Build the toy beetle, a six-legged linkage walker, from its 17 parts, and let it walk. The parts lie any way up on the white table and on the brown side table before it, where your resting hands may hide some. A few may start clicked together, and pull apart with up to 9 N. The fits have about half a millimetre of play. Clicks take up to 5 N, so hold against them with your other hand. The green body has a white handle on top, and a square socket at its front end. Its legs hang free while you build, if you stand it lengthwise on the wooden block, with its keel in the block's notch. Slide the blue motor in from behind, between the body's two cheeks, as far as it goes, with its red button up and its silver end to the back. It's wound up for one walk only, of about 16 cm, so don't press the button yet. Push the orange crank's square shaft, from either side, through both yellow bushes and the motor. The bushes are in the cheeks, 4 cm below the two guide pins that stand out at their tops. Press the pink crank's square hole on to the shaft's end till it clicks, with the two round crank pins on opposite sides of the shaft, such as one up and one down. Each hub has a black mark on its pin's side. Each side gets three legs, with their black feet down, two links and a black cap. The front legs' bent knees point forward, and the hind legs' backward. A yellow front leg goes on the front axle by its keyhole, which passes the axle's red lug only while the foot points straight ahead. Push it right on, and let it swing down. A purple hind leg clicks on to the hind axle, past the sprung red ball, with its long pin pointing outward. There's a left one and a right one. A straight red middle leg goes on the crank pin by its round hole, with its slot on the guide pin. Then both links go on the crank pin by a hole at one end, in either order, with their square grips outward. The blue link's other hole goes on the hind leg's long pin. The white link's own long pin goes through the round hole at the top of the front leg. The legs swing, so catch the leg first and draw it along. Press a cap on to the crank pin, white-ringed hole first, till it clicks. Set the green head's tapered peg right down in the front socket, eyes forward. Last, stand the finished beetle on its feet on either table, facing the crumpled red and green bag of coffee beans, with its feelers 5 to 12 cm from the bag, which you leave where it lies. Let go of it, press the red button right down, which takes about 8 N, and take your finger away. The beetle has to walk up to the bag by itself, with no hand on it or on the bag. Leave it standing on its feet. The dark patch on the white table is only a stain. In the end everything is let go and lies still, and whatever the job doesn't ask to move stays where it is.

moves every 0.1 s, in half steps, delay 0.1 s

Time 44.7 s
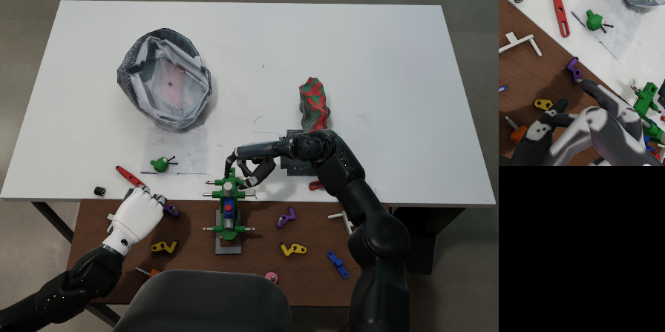C561 R492729366433527431428499570036e560699319 L444733354514589544574461554033e379731281

L491514499498498496500e505522479
L490512500499498494500e508522479
L496510499
L498506499
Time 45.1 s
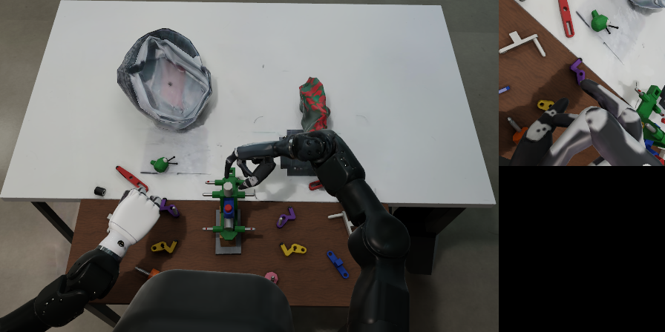C561 R492729366433527431428499570036e560699319 L442735354515589543573460556033e380734278

hold
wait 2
R495504494497502500500
R491508489
R490510486496502499500
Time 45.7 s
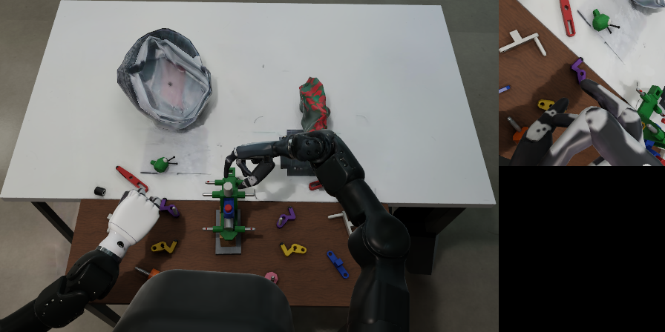C561 R491729366432527432429499570036e560699319 L442735354516589543572460556033e380734277

R495512489
R495510489
R495508489
R495508489
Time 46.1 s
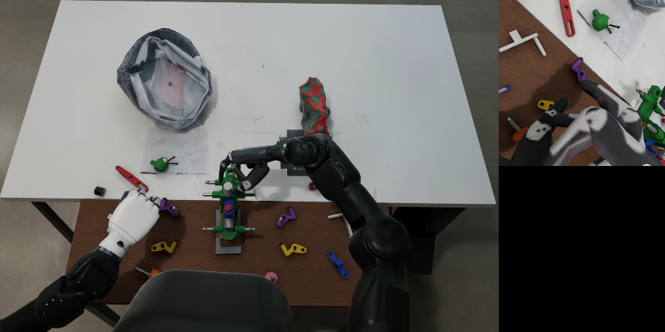C561 R488730363432526432429500571036e560700318 L442735354516589543572460556033e380734277

R497506490
R500504493500500500461
R504504498500500500461
R504502501500502500486
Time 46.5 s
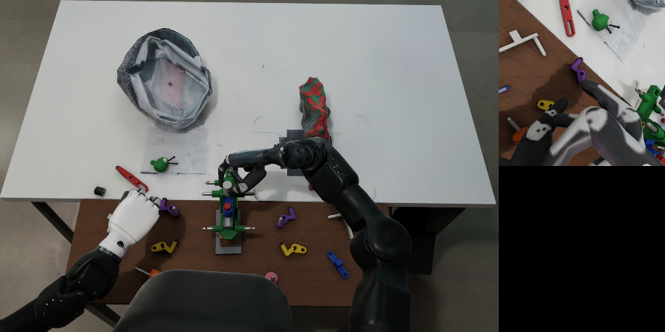C561 R487730362432526432429500571018e561701318 L442735354516589543572460556033e380734277

R504502501498502499485
R504504501498500499485
R506504499500500500485
hold
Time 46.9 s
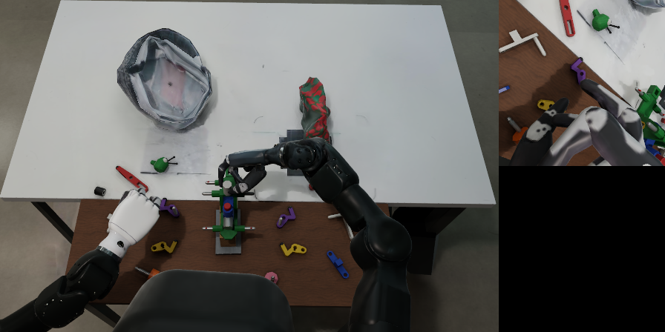C561 R487730362432526432429500571018e561701318 L442735354516589543572460556033e380734277

R503502500
R503502500
hold
R503490500
R502480501
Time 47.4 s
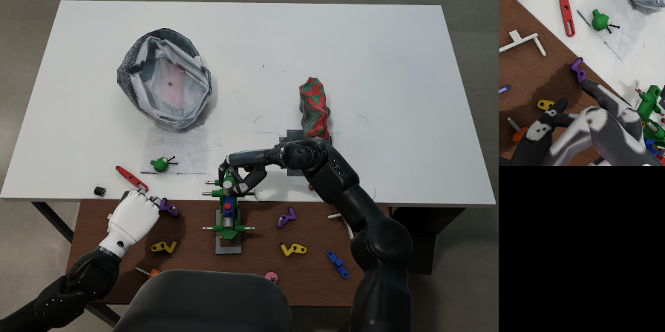C561 R487730362431526432430500571018e562701318 L442735354516589543572460556033e380734277

R500480490
R496482478502496501490
R495486469504492505490
R495488472504494505490
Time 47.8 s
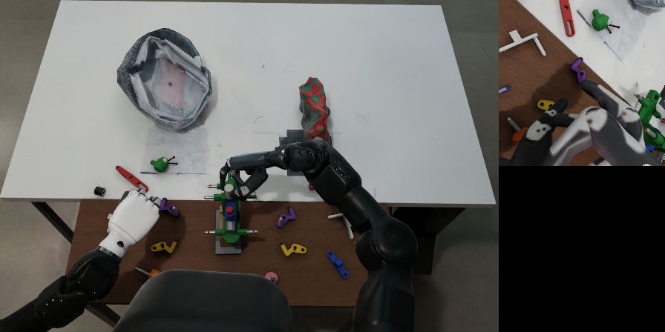C561 R488730359433527431429501570018e564701317 L442735354516589543572460556033e380734277

R496490482502496504490
R496488485504496505490
R493488485504498505490
R494488484504496505490
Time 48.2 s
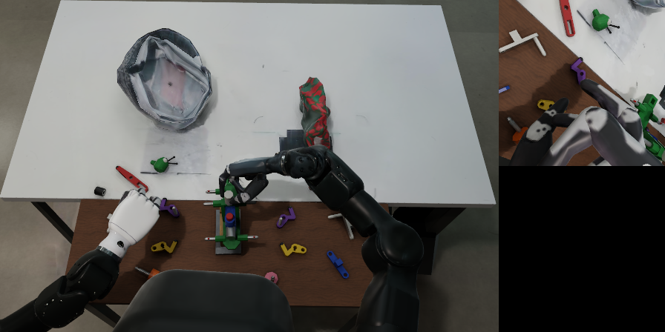C561 R488730355434527430427500568019e567702316 L442735354516589543572460556033e380734277

R494488484502496504490
R495490487
R493494490501498506490
R495496494
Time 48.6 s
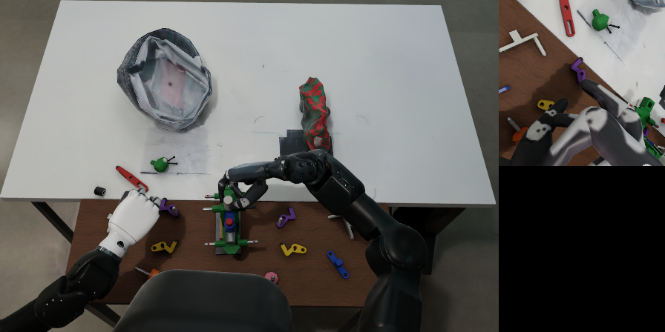C561 R488731352435527429426499567019e568703315 L442735354516589543572460556033e380734277

R495492497
R492488497
R492488497
R492488497
R492488497
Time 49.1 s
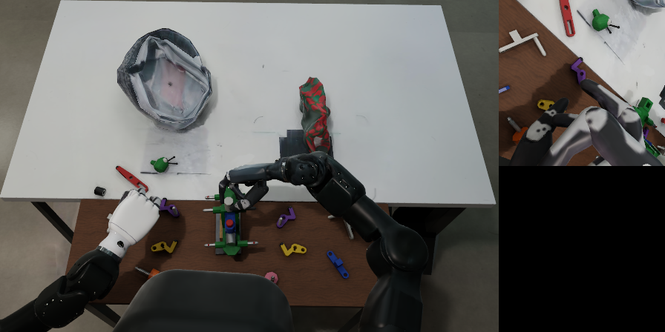C561 R488731352435527429426498567019e569704315 L442735354516589543572460556033e380734277

R494490498
R496494499
R497496500
hold
